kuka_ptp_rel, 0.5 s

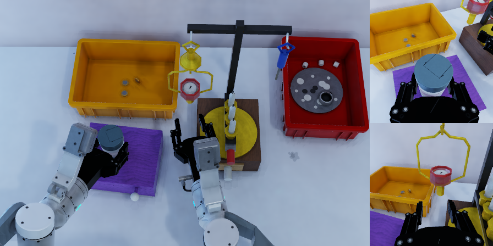R joints 38 8 -73 -82 41 2 -54, 557 96 124, 96 23 -12, 23 -97 0, 44. L joints -22 72 44 -110 -69 11 8, 511 253 115, 82 -35 -46, -39 -92 0, 47. Camera 97 94 1056, 44 1 -90, 3 -100 0

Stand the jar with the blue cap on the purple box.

R: PTP_REL {A1 0.04, A2 0.02, A3 -0.05, A4 0.00, A5 0.07, A6 -0.03, A7 -0.03}
R: GRIP(43.8)
L: PTP_REL {A1 2.38, A2 -1.60, A3 -2.00, A4 1.08, A5 1.94, A6 0.30, A7 -0.83}
L: GRIP(69.6)
